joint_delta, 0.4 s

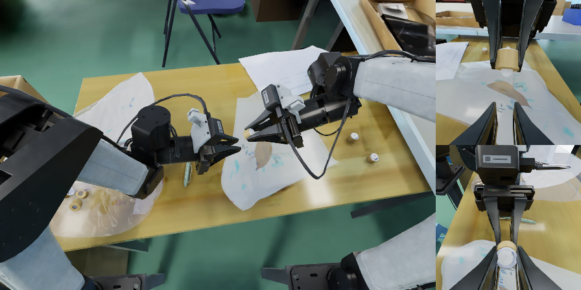R joints 3 102 65 -57 -63 -96, 291 -85 125, -8 89 -45, 99 10 3, 20. L joints -27 112 33 62 53 12, 287 -48 79, 15 -97 -18, -99 -16 4, 20. Camera 52 12 551, 45 -5 -89, -5 -100 3

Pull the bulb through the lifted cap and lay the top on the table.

R506501509469479496480 L495512511524518498499
